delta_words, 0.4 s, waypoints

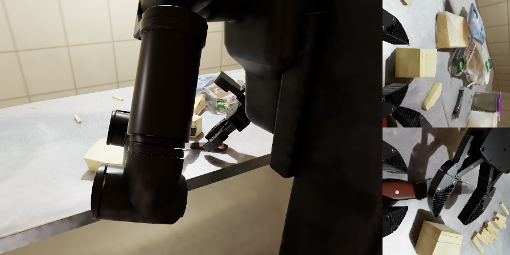R 55 480 801, -64 76 12, 19 0 98, 51. L -22 458 860, 45 43 79, 87 -1 -49, 62. Camera 504, 0 47 88, 100 0 0

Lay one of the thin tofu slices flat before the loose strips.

R right 3 up 10 near 1 tipaway 0 open 1 L up 4 away 4 tipaway 1 open 1
